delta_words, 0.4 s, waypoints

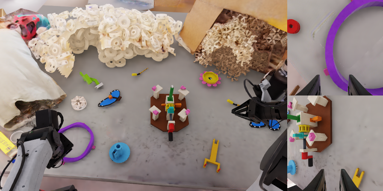R 341 591 394, -58 69 43, 76 64 -1, 19. L -310 689 274, -23 95 21, 62 -2 78, 34. Camera 752, 0 78 62, 100 0 0

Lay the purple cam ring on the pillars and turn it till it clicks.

R right 7 up 26 near 29 tipaway 23 ccw 9 tipright 8 close 1 L left 9 down 7 near 1 tipnear 1 ccw 2 tipleft 2 open 1
